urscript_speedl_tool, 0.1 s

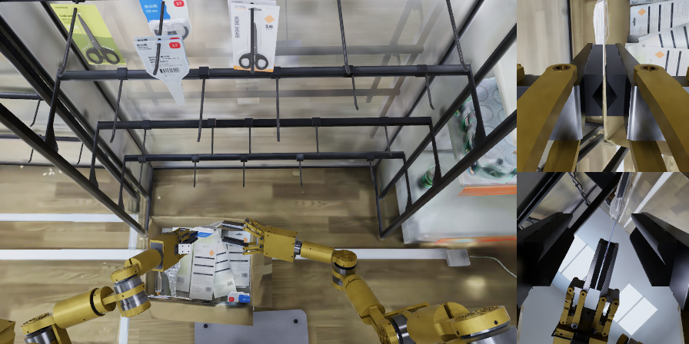R -117 1389 314, -95 20 25, -5 68 -74, 44. L -217 1372 299, 28 86 42, -3 45 -89, 2. Camera 1909, -1 94 35, 100 1 0

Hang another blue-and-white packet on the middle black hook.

speedl(in_tool([0.000, 0.000, 0.000, 0.00, 0.00, 0.00]), a=5) # right
rq_move(128) # right
speedl(in_tool([0.025, -0.031, 0.046, 0.39, 0.05, 0.13]), a=5) # left
rq_move(255) # left
